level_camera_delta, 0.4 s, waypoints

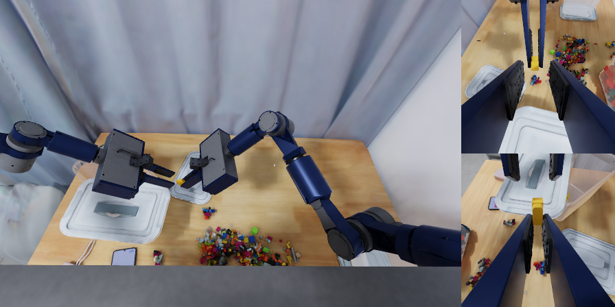R -122 557 332, -70 70 -10, -14 1 99, 9. L -167 522 323, 70 70 10, 14 1 -99, 27. Base. Camera 824, 1 78 62, 100 -1 0

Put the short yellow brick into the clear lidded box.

R500500500500500500494 L520513505500500500499 B500500500
